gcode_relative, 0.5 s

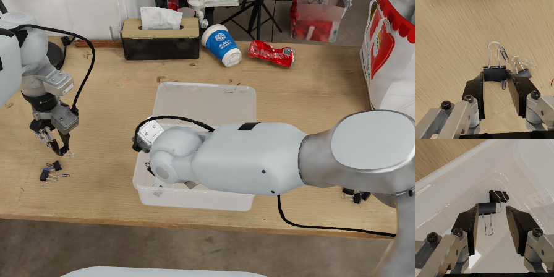R 655 106 45, 58 19 -79, 68 -65 34, 32. L 648 335 79, 0 0 -100, -87 49 0, 23. Camera 8 -15 865, 66 1 -75, 4 -100 1

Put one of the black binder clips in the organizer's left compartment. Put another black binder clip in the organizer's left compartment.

T1 G91 G1 X-34.0 Y-13.9 Z55.6 A-0.3 B1.5 C-0.3 S35.3
T2 G91 G1 X-3.9 Y-34.7 Z10.9 A0.1 B0.0 C-1.9 S0.0
